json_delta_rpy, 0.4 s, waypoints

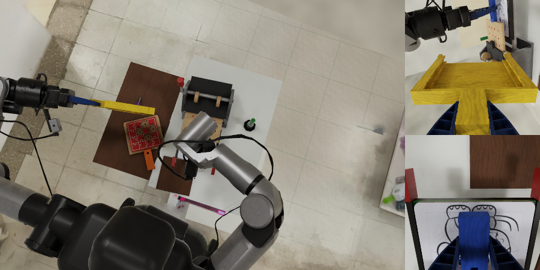R 363 -33 96, -2 -1 -100, -21 98 0, 29. L 348 306 257, 30 -92 -25, 10 29 -95, 29. Camera 228 -119 1245, 16 8 -98, 41 -91 0

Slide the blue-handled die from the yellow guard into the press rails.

{"right": {"position": {"x": 11.4, "y": 5.7, "z": 1.0}, "rotation": {"roll": 0.4, "pitch": 0.3, "yaw": 0.1}, "grip": 0.00}, "left": {"position": {"x": 0.0, "y": 0.0, "z": -0.2}, "grip": 0.00}}
